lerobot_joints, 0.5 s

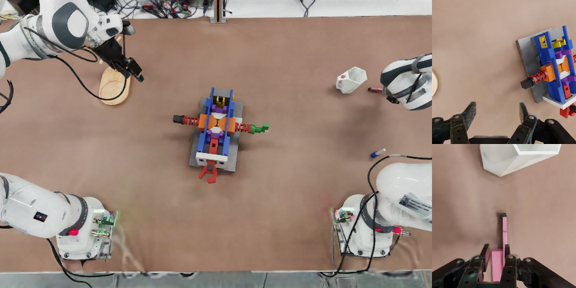R joints -36 21 17 -142 28 185 -131, 517 -734 52, 37 -7 -93, 92 -14 37, 24. L joints -23 -7 5 -130 -24 120 24, 444 308 271, -12 -33 -94, -46 -81 35, 67. Camera -86 22 1039, 34 0 -94, -1 -100 0
{"right_j1.pos": -36.5, "right_j2.pos": 21.2, "right_j3.pos": 17.3, "right_j4.pos": -141.8, "right_j5.pos": 28.3, "right_j6.pos": 184.7, "right_j7.pos": -130.7, "right_grip.pos": 28, "left_j1.pos": -23.1, "left_j2.pos": -6.9, "left_j3.pos": 5.3, "left_j4.pos": -129.6, "left_j5.pos": -23.8, "left_j6.pos": 120.1, "left_j7.pos": 24.4, "left_grip.pos": 79}

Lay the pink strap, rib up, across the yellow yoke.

{"right_j1.pos": -36.0, "right_j2.pos": 28.7, "right_j3.pos": 17.2, "right_j4.pos": -136.3, "right_j5.pos": 27.8, "right_j6.pos": 187.2, "right_j7.pos": -131.4, "right_grip.pos": 28, "left_j1.pos": -23.1, "left_j2.pos": -6.9, "left_j3.pos": 5.3, "left_j4.pos": -129.6, "left_j5.pos": -23.8, "left_j6.pos": 120.1, "left_j7.pos": 24.4, "left_grip.pos": 79}
